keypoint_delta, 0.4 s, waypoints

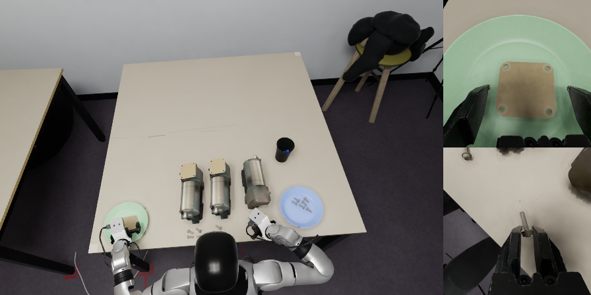R 113 1106 295, -40 83 39, 67 -3 74, 10. L -419 1136 310, -18 63 75, 97 -1 24, 81. Camera 1174, -2 85 52, 100 2 0

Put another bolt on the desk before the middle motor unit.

R422522485497499492481502479 L500500500504501501496501499
